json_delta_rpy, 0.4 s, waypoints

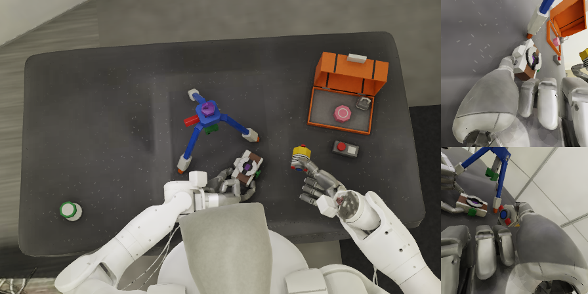R 352 -215 141, 65 76 0, 8 -7 99, 44, tips -52 -71 198, -49 -124 197, -23 -77 97, -4 -81 91, 15 -88 82. L 360 -60 27, 76 -56 -31, -59 -81 2, 59, tips -51 65 200, -50 137 199, -21 75 100, -1 76 94, 18 83 84. Camera 75 26 1538, 24 -2 -97, -10 -100 0

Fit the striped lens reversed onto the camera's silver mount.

{"right": {"position": {"x": 5.1, "y": 43.4, "z": 13.0}, "rotation": {"roll": 14.3, "pitch": 22.6, "yaw": 1.3}, "grip": 0.33, "index": {"index_x": -0.3, "index_y": -0.7, "index_z": 0.1}}, "left": {"position": {"x": -0.1, "y": 0.0, "z": -0.2}, "grip": 0.44, "thumb": {"thumb_x": -0.2, "thumb_y": -0.5, "thumb_z": 0.0}, "index": {"index_x": 0.3, "index_y": -0.8, "index_z": 0.0}, "middle": {"middle_x": 0.0, "middle_y": 0.1, "middle_z": -0.1}, "ring": {"ring_x": 0.0, "ring_y": 0.1, "ring_z": -0.1}}}
